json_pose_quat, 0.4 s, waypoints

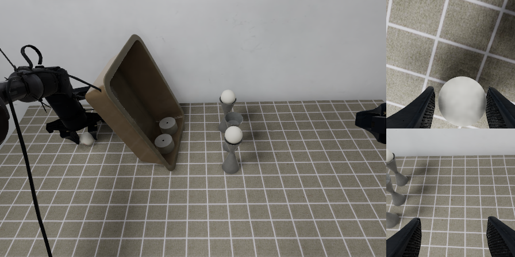R 281 -273 268, 78 8 -63, 5 -100 -7, 57. L 479 340 27, 14 5 -99, 26 -97 -1, 43. Camera 17 20 535, 69 1 -72, -1 -100 -3
{"right": {"position": [0.281, -0.273, 0.268], "rotation": [0.042, -0.902, -0.009, -0.431], "gripper": 0.057}, "left": {"position": [0.479, 0.340, 0.027], "rotation": [0.014, -0.989, -0.131, -0.070], "gripper": 0.043}}

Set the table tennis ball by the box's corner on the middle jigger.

{"right": {"position": [0.249, -0.297, 0.274], "rotation": [0.027, -0.884, 0.043, -0.466], "gripper": 0.058}, "left": {"position": [0.479, 0.339, 0.026], "rotation": [0.012, -0.989, -0.131, -0.071], "gripper": 0.033}}
